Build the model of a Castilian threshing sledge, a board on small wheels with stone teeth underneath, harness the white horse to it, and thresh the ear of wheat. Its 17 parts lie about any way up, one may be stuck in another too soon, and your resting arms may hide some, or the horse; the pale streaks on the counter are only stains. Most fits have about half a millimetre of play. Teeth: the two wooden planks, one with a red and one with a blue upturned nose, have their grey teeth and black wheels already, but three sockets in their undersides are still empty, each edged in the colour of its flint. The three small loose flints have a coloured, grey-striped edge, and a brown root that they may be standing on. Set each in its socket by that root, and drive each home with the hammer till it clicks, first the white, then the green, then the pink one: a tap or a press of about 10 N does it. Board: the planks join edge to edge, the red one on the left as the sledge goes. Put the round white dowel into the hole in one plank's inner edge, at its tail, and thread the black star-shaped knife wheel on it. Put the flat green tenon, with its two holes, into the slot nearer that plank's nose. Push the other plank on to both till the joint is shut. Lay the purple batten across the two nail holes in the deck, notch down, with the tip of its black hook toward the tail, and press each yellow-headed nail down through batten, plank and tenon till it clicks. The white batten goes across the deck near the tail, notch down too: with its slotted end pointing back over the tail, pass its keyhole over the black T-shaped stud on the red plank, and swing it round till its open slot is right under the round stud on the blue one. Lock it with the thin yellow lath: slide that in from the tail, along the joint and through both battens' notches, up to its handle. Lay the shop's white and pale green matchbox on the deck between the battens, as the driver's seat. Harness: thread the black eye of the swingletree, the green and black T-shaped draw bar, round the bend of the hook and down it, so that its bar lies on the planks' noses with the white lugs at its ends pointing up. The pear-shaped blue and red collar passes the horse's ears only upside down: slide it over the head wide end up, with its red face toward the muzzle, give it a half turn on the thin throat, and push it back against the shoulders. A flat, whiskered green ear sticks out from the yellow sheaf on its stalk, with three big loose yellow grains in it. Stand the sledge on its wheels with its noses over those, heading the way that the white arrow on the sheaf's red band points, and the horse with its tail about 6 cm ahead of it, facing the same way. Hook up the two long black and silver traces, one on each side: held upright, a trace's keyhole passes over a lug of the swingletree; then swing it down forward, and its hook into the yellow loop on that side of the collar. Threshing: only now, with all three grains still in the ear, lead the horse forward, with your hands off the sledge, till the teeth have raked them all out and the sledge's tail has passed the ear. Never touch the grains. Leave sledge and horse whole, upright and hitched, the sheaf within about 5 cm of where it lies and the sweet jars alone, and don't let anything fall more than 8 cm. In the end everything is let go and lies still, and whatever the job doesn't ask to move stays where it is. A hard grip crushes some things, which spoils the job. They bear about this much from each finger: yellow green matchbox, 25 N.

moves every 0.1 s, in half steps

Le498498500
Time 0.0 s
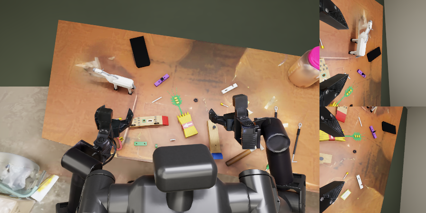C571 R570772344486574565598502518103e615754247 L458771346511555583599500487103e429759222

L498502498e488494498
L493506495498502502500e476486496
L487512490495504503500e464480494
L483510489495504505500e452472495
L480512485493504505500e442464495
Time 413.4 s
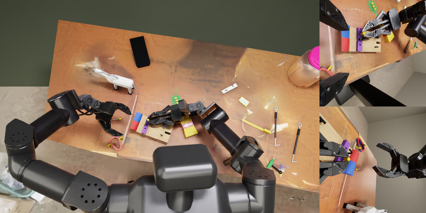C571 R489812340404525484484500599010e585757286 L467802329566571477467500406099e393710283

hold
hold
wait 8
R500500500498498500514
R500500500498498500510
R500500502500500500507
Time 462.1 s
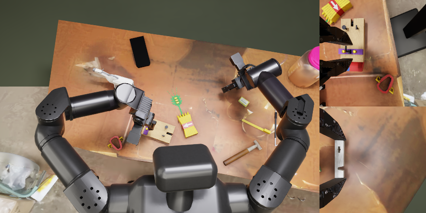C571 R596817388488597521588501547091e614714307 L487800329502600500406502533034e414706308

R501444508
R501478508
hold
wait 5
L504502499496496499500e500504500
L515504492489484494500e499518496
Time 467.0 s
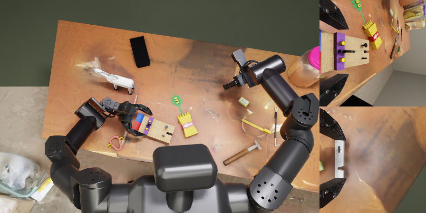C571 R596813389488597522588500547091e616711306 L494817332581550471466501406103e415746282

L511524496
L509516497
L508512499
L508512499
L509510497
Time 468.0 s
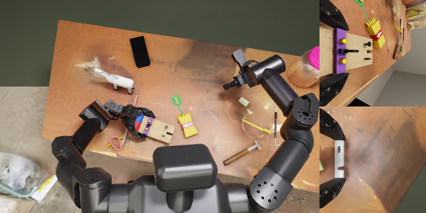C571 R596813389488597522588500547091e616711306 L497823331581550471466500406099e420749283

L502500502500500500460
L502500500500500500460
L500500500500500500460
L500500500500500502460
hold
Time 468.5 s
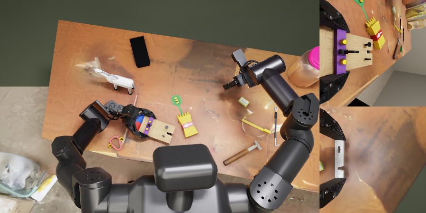C571 R596813389488597522588500547091e616711306 L498823331581550471466500406092e420749283

hold
hold
hold
R491500493500504500490
R482498485498506500490
R475500480496504501490
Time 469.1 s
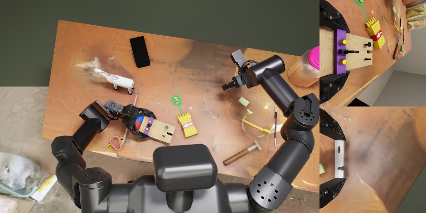C571 R595812388489597522589500545091e617711306 L498823331581550471466500406092e420749283

R475500480496506501490
R477500478498506500490
R477500478498506500490
R481502481
R480502483498504502490
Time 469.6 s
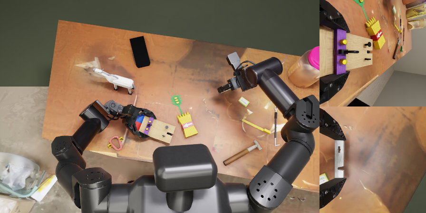C571 R589812383490597521592501540091e618712304 L498823331581550471466500406092e420749283

R479504480496506501490
R475504480496506501490
R473504480498506502490
R471504479498504502490
R477504478496504499490
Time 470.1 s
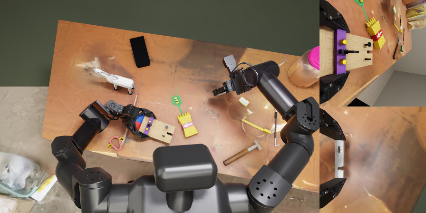C571 R584812379490598519594502535091e618714303 L498823331581550471466500406092e420749283

R482502483496504499490
R478502484498504502490
R473504482498506502490
R473504480498506502490
R475504480498506502490
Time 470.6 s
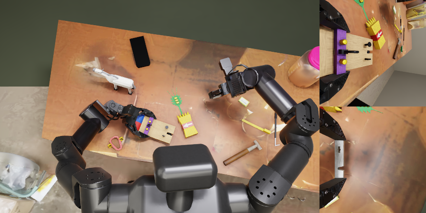C571 R578812374492598517596503529091e618716303 L498823331581550471466500406092e420749283

R477504480496506501490
R477504480496506501490
R480502485
R476502484498504502490
R476502482498506500490
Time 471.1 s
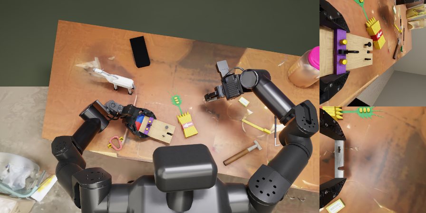C571 R573812370492599515597504524091e619718302 L498823331581550471466500406092e420749283

R475504480498506500490
R473504480498506502490
R477504480498506502490
R477504480498506502490
R482504483
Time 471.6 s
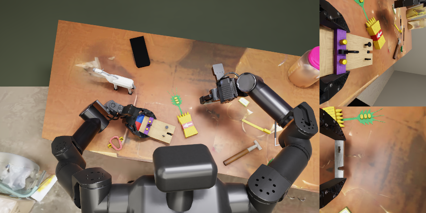C571 R567812365492599514598505519091e619720300 L498823331581550471466500406092e420749283

R480504483498504502490
R478502482496506501490
R475502480496506501490
R473502480498506502490
R471504477498506502490
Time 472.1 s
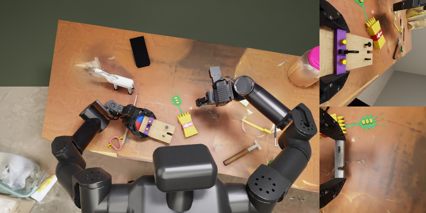C571 R562812361493599512599506513091e619722299 L498823331581550471466500406092e420749283

R473504478498506502490
R480504483
R480502483498504502490
R478502482496506501490
R475502480496506501490
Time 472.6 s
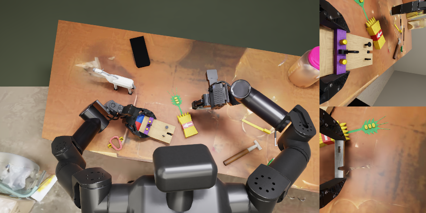C571 R558813357493599510599507508091e619723298 L498823331581550471466500406092e420749283

R473502480498506502490
R471504477498506502490
R471504477496506501490
R476502482
R476502482498504502490
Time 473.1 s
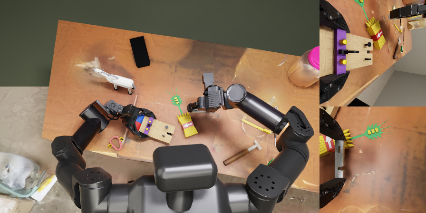C571 R552813352493599508600507502091e618726297 L498823331581550471466500406092e420749283

R475502480498506502490
R471502477497506504490
R469502479497506504490
R471502479498506502490
R471502477498506502490
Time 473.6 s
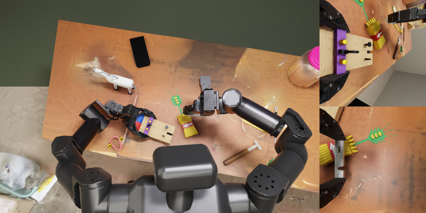C571 R547813348492599507600508496091e618728296 L498823331581550471466500406092e420749283

R477502480
R476502482498504502490
R473502482496506501490
R469502477495504503490
R471502477497504504490e497500504
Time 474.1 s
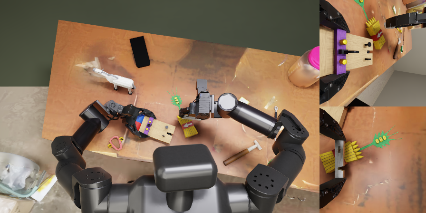C571 R541813343491599505599509491091e617730296 L498823331581550471466500406092e420749283

R473502478498506502490e497498504
R475500480498506502490
R478498484
R476502482498504502490
R473502480498506502490
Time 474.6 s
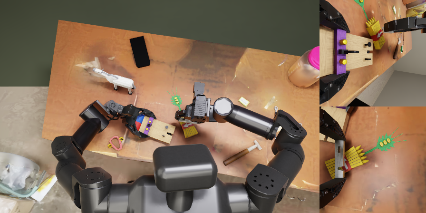C571 R537813340491599504598510485091e616731296 L498823331581550471466500406092e420749283

R469502475497506504490
R471502475497506504490e493498507
R473502478498506502490e492494511
R475500480498504502490
R476498484
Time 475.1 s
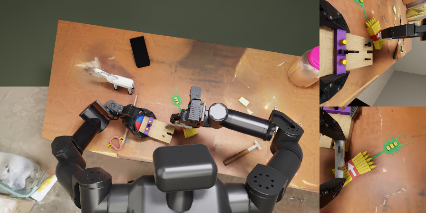C571 R531813335489599503597511479091e614731297 L498823331581550471466500406092e420749283

R476500482498504502490
R475502480498506502490
R471502477498504502490e489502508
R473502478498504502490e488498510
R473500480498504502490
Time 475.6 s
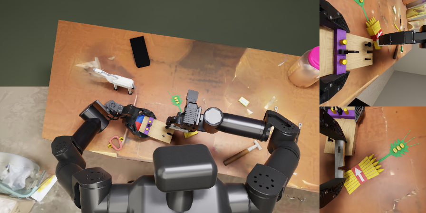C571 R525814330489599502596511474091e612733298 L498823331581550471466500406092e420749283

R474500482497506504490
R476500482
R486500488e494494511
R485500490500502502490e494490513
R485498492500504500490
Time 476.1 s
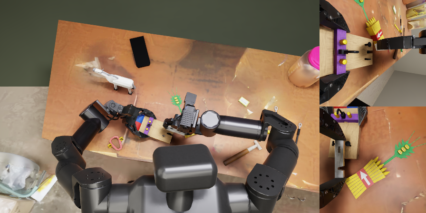C571 R522814327487599501595512470091e611733299 L498823331581550471466500406092e420749283

R482500487
R482500487498502502490
R486502488
R486500488500502502490e494492511
R485500490e494488513
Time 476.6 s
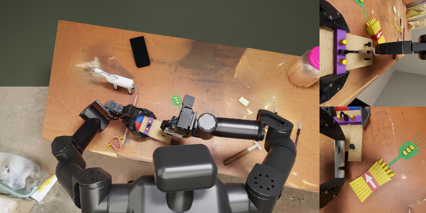C571 R519814325486599500594513468091e609733300 L498823331581550471466500406092e420749283

R489498492500500500490
R489498494
R489500492498502502490
R491500493
R491500493e495492509
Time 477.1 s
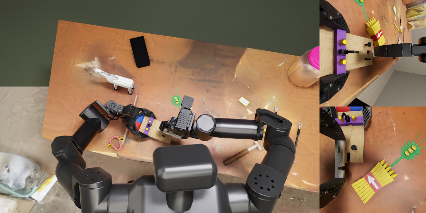C571 R517814324486599500593513466091e608732301 L498823331581550471466500406092e420749283

R489500492500502502490e494490513
R489498494
R489498494
R489498494500502500490
R491500495
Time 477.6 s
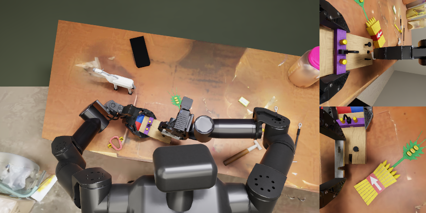C571 R516814323486599500593513464091e607731303 L498823331581550471466500406092e420749283

R489500492
R491500493e495490509
R493500495e496490510
R496498499
R496500499
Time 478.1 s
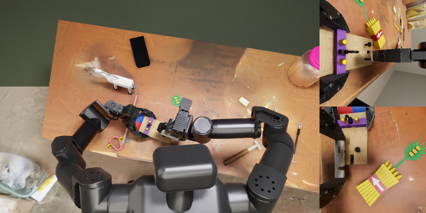C571 R515814321486599500593513464091e606731304 L498823331581550471466500406092e420749283

R496500499
R496498499
R496498499
R496500499
R496500501
hold
R496498499
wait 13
R500504500498500502490
R498506500
R500508500
R501510496498500502490
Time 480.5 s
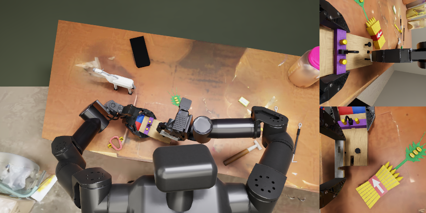C571 R514814322485599499592514465091e606731304 L498823331581550471466500406092e420749283

R499510494
R503510496496500499490e497492506
R503510496496498499490e497492508
R502508500
R500508498496500501490
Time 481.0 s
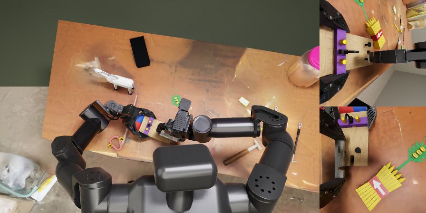C571 R514816321484599497593514465091e605730305 L498823331581550471466500406092e420749283

R498506498
R500504500
R501504496
R501506496
R501504496
R501504496
R499504494
R499502494
R499502494
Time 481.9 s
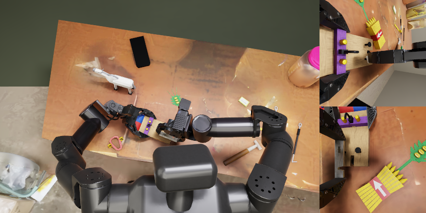C571 R513817321484599496593514465091e605730305 L498823331581550471466500406092e420749283

R499502494
R499502492
R499502492
R499502492
R499502492e497494506
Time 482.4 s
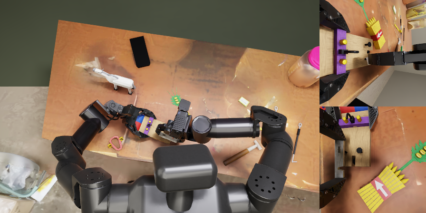C571 R513817320484599496592514465091e605731305 L498823331581550471466500406092e420749283

R499502494e495494507
R499502496
R496502497
R496502499
R496502501
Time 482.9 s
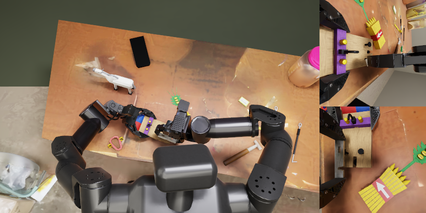C571 R512817319483599496593514465091e604730306 L498823331581550471466500406092e420749283

hold
R500502502503500496490
R502504502507500493490
R502504502509500491490
R504504503510500489490
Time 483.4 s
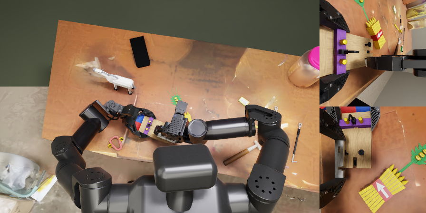C571 R511817319488599501593511466091e601730307 L498823331581550471466500406092e420749283

R506504503512500488490
R506504503512500488490
R506504503512502488490e468488521
R506504503512502488490e464482525
R500500500500500500490
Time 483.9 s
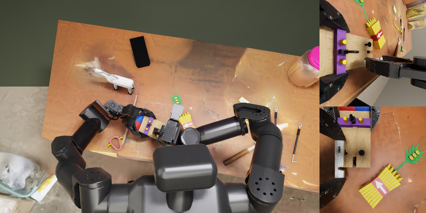C571 R511817319497599510594506467091e594729311 L498823331581550471466500406092e420749283

R500500500500500500490
R507500507
R500502498
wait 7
R502498500
R502496500
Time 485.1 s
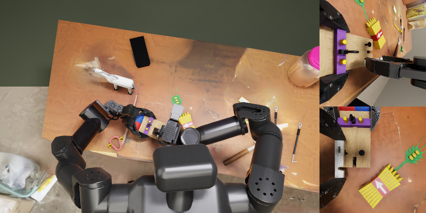C571 R511817320498599510594506466091e594728311 L498823331581550471466500406092e420749283

R504498503493500505490
R504500503487500508490e524480502
R509500509487502508490e524478502
R506498511487500508490
R509500509484500510490
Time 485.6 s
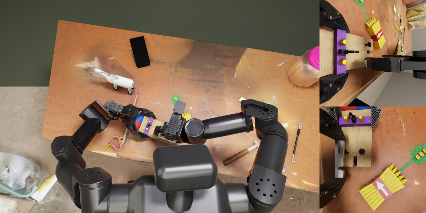C571 R512817319491600498594508467091e599725311 L498823331581550471466500406092e420749283

R508500511486502510490
R510502512487502508490
R509502509484502510490
R509502507487502508490
R509504507493502503490
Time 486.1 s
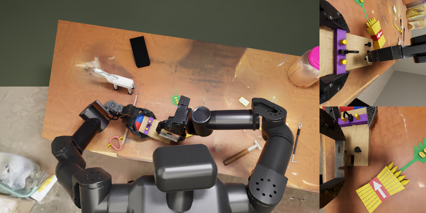C571 R513817321483598486593511465091e603724309 L498823331581550471466500406092e420749283

R502504502e506520485
Re506520487
R499504496
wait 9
R498500498
hold
R500500500
R500502500e504514490
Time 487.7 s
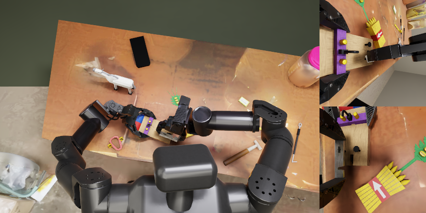C571 R513818321483597486593511465091e604727307 L498823331581550471466500406092e420749283

Re502516488
R499502496
R500500500
hold
hold
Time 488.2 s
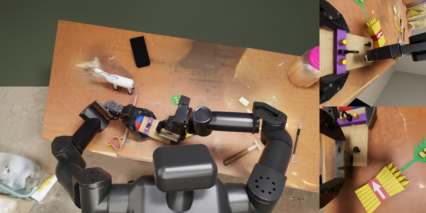C571 R513818321482597486593512465091e604729306 L498823331581550471466500406092e420749283

hold
R500500498
R498500498
R499500496
R499502496
R497502493
R497502493
R497502493
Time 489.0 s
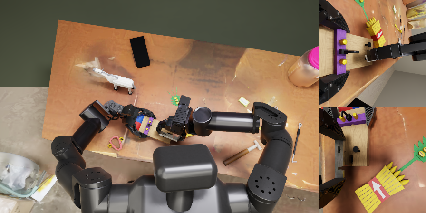C571 R513818321483597486593511465091e604729306 L498823331581550471466500406092e420749283

R497502491e501512492
R496502489e502514490
R496502489
R495502491
R495500495
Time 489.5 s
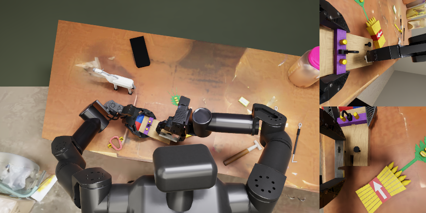C571 R513818320483598486593511465091e604730305 L498823331581550471466500406092e420749283

R495500495
R492500497
R490500496
R490500496
R490500496
R488500498
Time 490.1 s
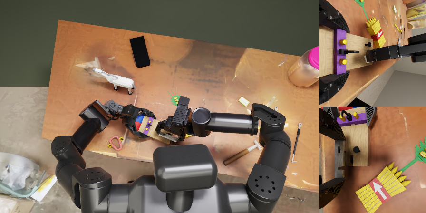C571 R513818320483598486593511465091e603731305 L497823331581551471466500406092e420749283

R488500496
R490500496
R492500497
R492500497
R492500497
R492500497
R492500497
R492500497
R492500497
R492500497
R492500497
R492500497
R492500497
R492500497506500499490
R494500499511500494490
R496500499516498490490
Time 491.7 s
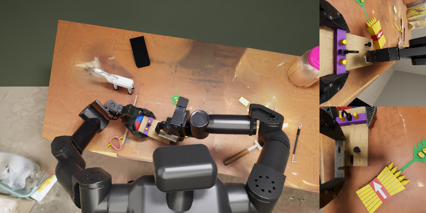C571 R513818321487599491593509465091e602731306 L497823331581551471466500406092e420749283

R496500499516498490490
R498502500516498490490
R498502500518498489490
R498502500518500487490e468488521
R498502500518500489490e464484525
